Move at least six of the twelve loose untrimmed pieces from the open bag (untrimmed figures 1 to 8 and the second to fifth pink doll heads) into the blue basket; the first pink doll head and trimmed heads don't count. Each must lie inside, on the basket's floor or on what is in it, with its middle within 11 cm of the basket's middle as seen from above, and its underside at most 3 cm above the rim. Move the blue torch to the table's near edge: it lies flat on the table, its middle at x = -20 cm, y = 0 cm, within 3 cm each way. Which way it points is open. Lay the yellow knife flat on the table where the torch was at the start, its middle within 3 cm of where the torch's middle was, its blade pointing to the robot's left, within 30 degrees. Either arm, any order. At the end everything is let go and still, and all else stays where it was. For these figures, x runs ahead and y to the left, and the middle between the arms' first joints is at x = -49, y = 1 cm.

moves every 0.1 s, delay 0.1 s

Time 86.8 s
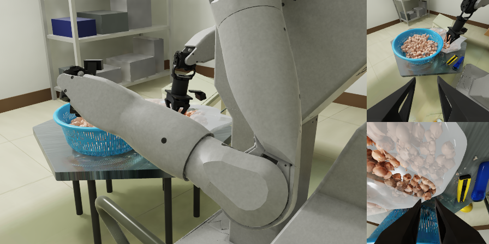C521 R491622571483598493542501409030e588526622 L446581489502553585600499498046e532581386

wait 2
R499500498500504500500
R497501498500507500500
R493503497500514502500
R491504494499520502500
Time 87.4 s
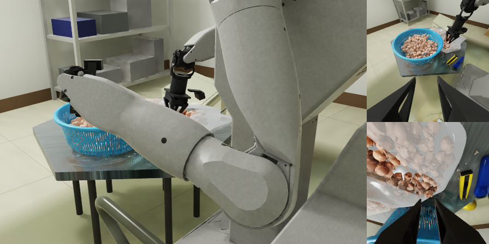C521 R489620571482598495534501406030e588528622 L446581489502553585600499498046e532581386

R492507491498524502505
R493509489498525503505
R494509489498520502505
R496508491499515501500
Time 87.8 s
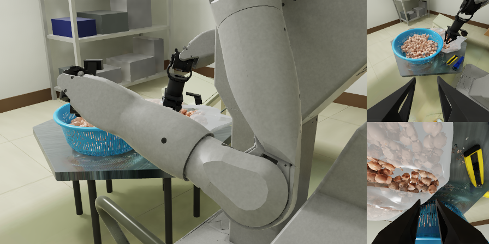C521 R485622570477597501500501400034e590537618 L446581489502553585600499498046e532581386

R496507495499508501500
R495506498500503501500
R497506500
R498507500
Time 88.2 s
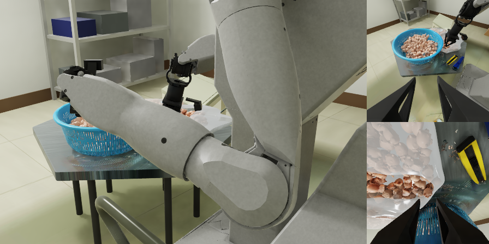C521 R485625568477597502490499401035e589541616 L446581489502553585600499498046e532581386

R499504499
R499502500
hold
hold
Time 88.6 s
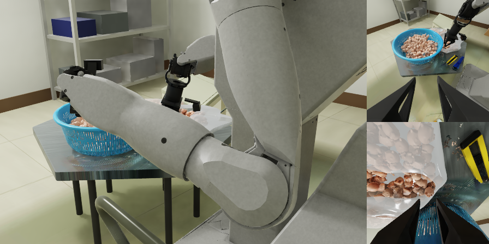C521 R484625569476597503490500401035e589541616 L446581489502553585600499498046e532581386

R497505500
R496510499
R497513498
R498513497
R499512498
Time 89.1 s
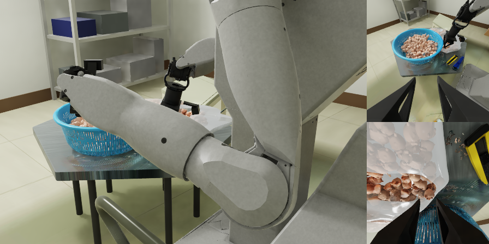C521 R483629569476597503490501401035e588543615 L446581489502553585600499498046e532581386

R499512500e502510494
R500510500e503510494
R502511498
R502507497499499500495
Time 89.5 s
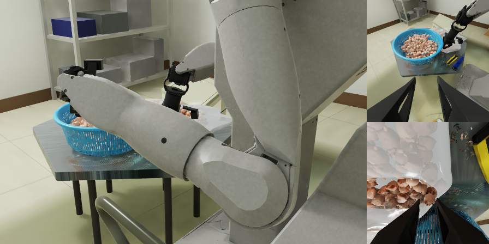C521 R482632569476597503489501401035e588546613 L446581489502553585600499498046e532581386

R501504499500500500495
R502504499500500499491
R503503498500500499491
R502503498499500499491
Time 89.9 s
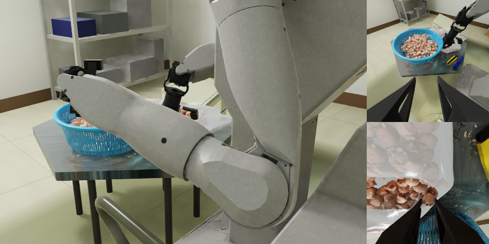C521 R482633569475597504490501401026e588546613 L446581489502553585600499498046e532581386

R503504498499500499491
R503503498499500499491
R503503498500500499495
R502503499500500499495
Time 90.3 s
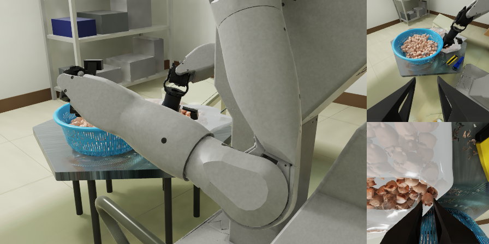C521 R481633569475597504490501401022e588546613 L446581489502553585600499498046e532581386

R502503499499500499495
R502502499499500500505
R502502499
R502502499
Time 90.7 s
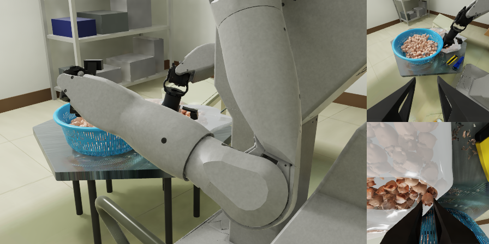C521 R481633569475597503490501401022e588546613 L446581489502553585600499498046e532581386

R502502498
R502502499
R502502499
R502502499
R503494499
R503485500
R504462500500502501500
R501441505502504503500
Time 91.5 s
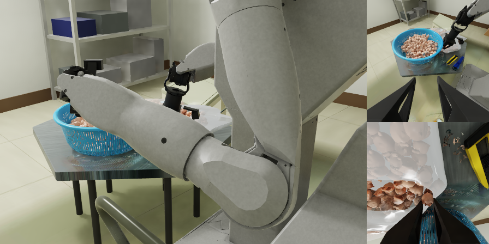C521 R484631566477597501489498401022e588545613 L446581489502553585600499498046e532581386

R494426507502506503500
R487421509502508502500
R472438505501506501500
R460456501501503500500
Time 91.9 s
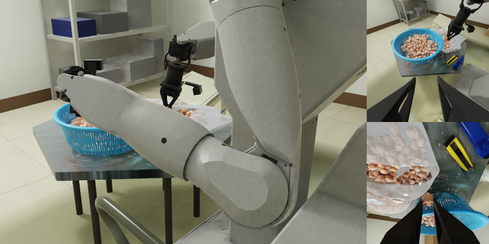C521 R484607568478598504480499402022e589538617 L446581489502553585600499498046e532581386

R440478498e438486498
R426489495501500500500e428488491
R419495496501500499500e422491484
R412491497501500499500e420491477
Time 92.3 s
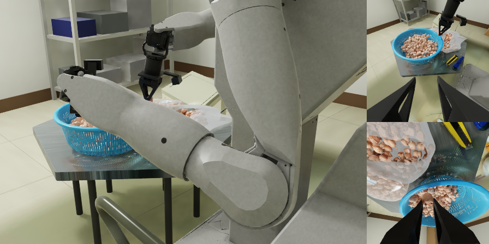C521 R465601567481598505477500403022e570534616 L446581489502553585600499498046e532581386

R410494495500499499500e419490471
R406496494500499499500e416488464
R418508494e427494463
R430520494e438500462
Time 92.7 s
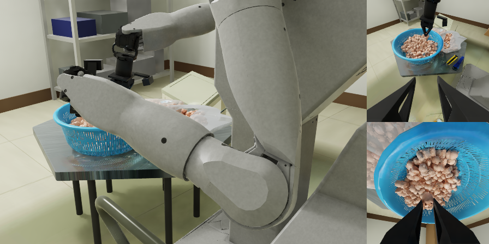C521 R441603566483599504477500403022e549533608 L446581489502553585600499498046e532581386

R450525495e455504468
R470525497e472506477
R489518497
R497511499
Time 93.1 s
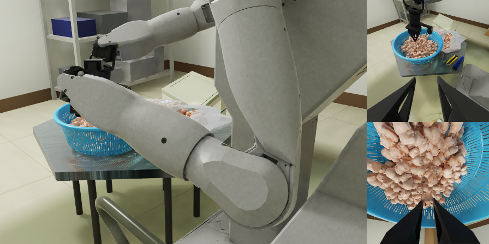C521 R425612564483598504478500402022e534533598 L446581489502553585600499498046e532581386

R497503505501501500514
R497497504501500500513
R497494502501500501509
R496493502
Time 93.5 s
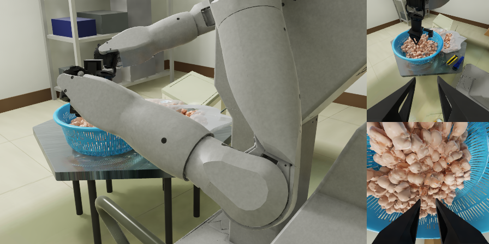C521 R427616564485599503478500403033e534536597 L446581489502553585600499498046e532581386

R496493503
R496493503
R497494502
R498497501
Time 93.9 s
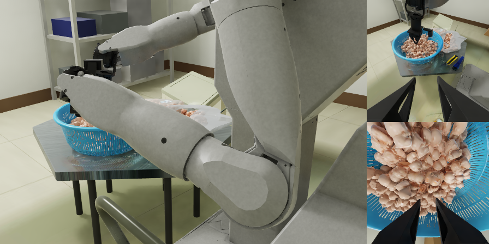C521 R426615564484599504478500403033e534535597 L446581489502553585600499498046e532581386

hold
hold
hold
R503493500
R505486501
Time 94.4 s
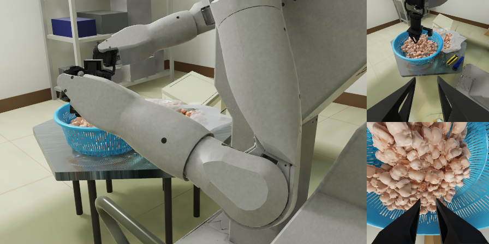C521 R426615564484599504478501402033e535535598 L446581489502553585600499498046e532581386

R514475501499499500509
R523469507500499501509
R536474511500493502500
R545484512500487502500
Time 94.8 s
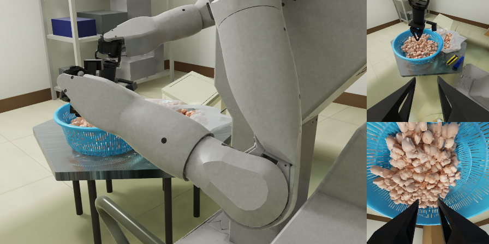C521 R432605563483598503482500402041e540531603 L446581489502553585600499498046e532581386

R557494513500483502495
R566500514500482502495e560485533
R574504512500480501494e564477532
R578501512500478502500e567471531
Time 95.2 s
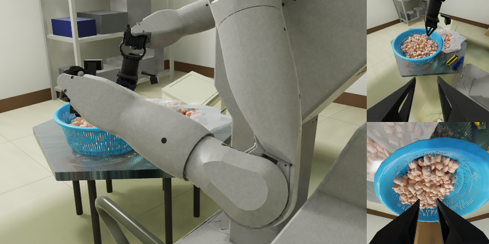C521 R451602566479598498504499400036e558526615 L446581489502553585600499498046e532581386

R574497514501478503495e567471526
R571496515501478504500e569475521
R563505513501483502500e561488513
R555515510501489499500e551500506
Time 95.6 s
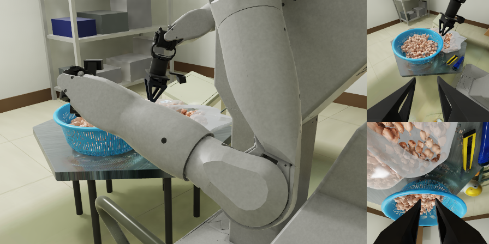C521 R473602570476597493530500405031e577519623 L446581489502553585600499498046e532581386

R540530507500496497500
R526540502500500496500
R509534498501500496500e497520494
R503526497501500494500e488514495
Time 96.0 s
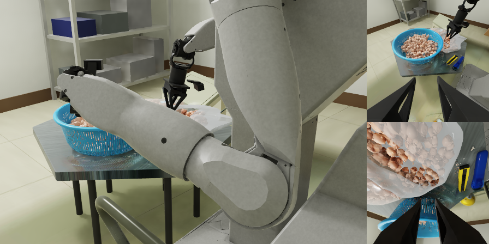C521 R488614573480598493536500407031e589521624 L446581489502553585600499498046e532581386

R499518497501500496500
R499513497
R497507500
R499506501e503509497
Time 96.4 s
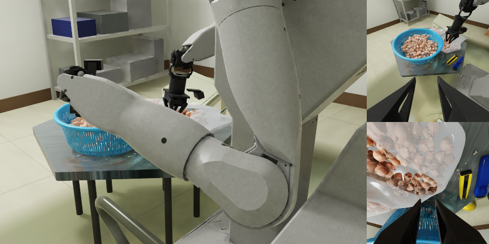C521 R489621571484599493536500407031e586525622 L446581489502553585600499498046e532581386

R500503501e504508498
R503503499
R504504499
R502502500
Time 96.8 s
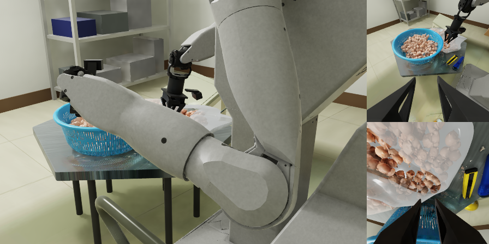C521 R487621572483598495536501407031e586526622 L446581489502553585600499498046e532581386

hold
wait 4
R503502500499496500500
R505505501499493500500
R509510505500487501500e508500501
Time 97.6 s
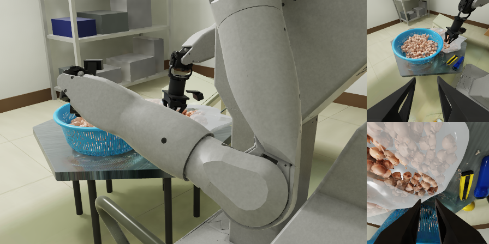C521 R490623571485599492540498408031e586526622 L446581489502553585600499498046e532581386

R509511507501483503500e511501500
R509515506501487503500
R509518504500493500500
R503515501
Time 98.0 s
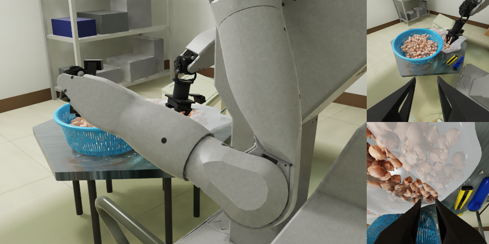C521 R493628573484598490557500418031e589526622 L446581489502553585600499498046e532581386

R497512501e502514495
R497513499e502515495
R500515497
R504516497
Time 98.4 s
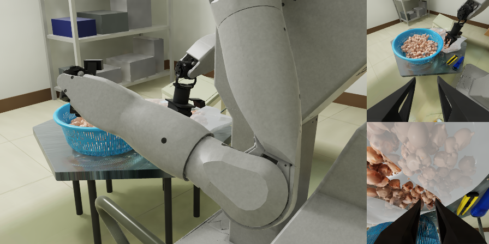C521 R493632574484598490557501418031e589529621 L446581489502553585600499498046e532581386

R500512497
R499507498500499500495
R500504498500499500495
R500502497500500500491
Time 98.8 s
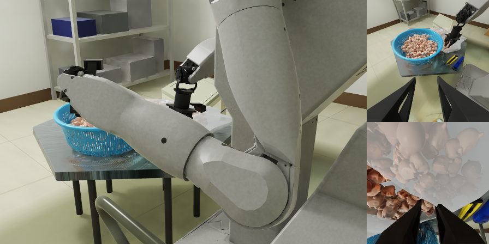C521 R493636574484598490558501418027e589531620 L446581489502553585600499498046e532581386

R499501498500500500491
R499500498499500500491
R499500499500500501495
R499500500500500500495
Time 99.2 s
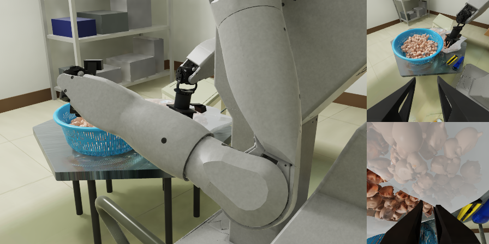C521 R494636574484598489558500418022e589531620 L446581489502553585600499498046e532581386

R500500499500500500495
R500500499500500500505
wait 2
R499492500
R498484501
R498476503500504501500
R498470501498507502500
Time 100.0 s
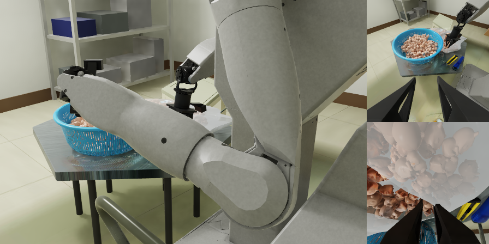C521 R494634573485598489557500418022e590531620 L446581489502553585600499498046e532581386

R500464505499516504500
R504460505498524505500
R506462500497527503500
R506466495497528500500
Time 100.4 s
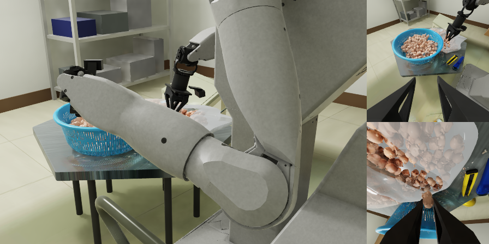C521 R490617575474596492534502406022e597531621 L446581489502553585600499498046e532581386

R491462499499531499500
R477454498500534500500
R476462493499533498500e467494503
R472467492499532497500e458491504
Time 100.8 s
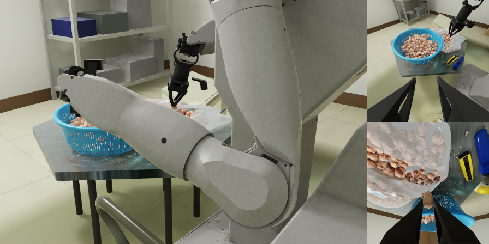C521 R489607575474597500501500400022e598533620 L446581489502553585600499498046e532581386

R455472492500522497500e442491502
R439477492500511498500e431495497
R425487492500504498500e422498490
R420494490e420499484
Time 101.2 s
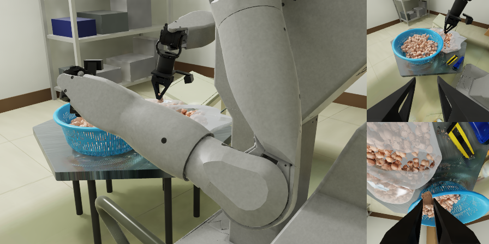C521 R475600572479598504478500402022e582531619 L446581489502553585600499498046e532581386

R416497489500500498500e418498478
R412498488500499497500e414496472
R409501487500499497500e413495466
R406502487500499497500e411493459
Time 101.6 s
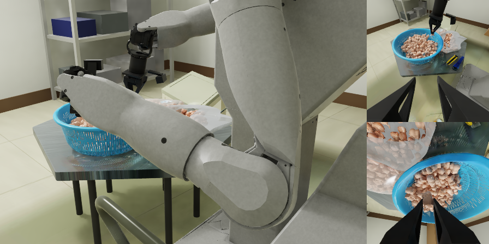C521 R452601570481598505477500403022e559531613 L446581489502553585600499498046e532581386

R417514487e423498458
R429526488e435504458
R449531490e453507465
R468531494e470509474
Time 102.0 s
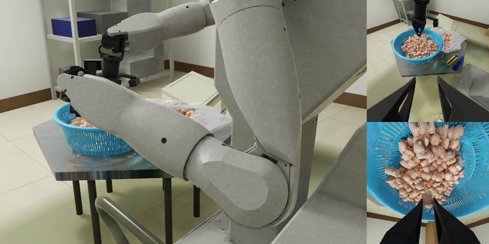C521 R430605567482598504477500403022e540531604 L446581489502553585600499498046e532581386

R489524495
R500515496
R501507505500501500514
R500502506500501500513
